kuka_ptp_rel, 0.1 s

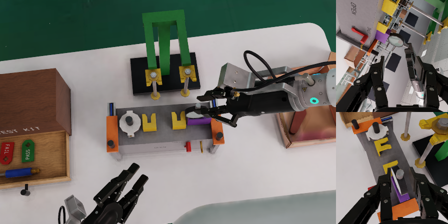R joints 110 -53 -91 44 -44 -64 11, 529 -74 252, 22 68 -70, 95 -32 -1, 29. L joints -12 52 24 -75 7 45 -55, 384 86 207, 76 -64 -11, 38 29 88, 50. Camera 253 27 980, 34 -3 -94, -8 -100 0

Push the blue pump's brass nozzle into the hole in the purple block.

R: PTP_REL {A1 0.82, A2 1.86, A3 -0.14, A4 1.58, A5 -0.18, A6 -0.34, A7 0.81}
R: GRIP(30.2)
L: PTP_REL {A1 -1.26, A2 -2.61, A3 -0.21, A4 0.73, A5 1.66, A6 0.30, A7 1.01}
L: GRIP(34.3)
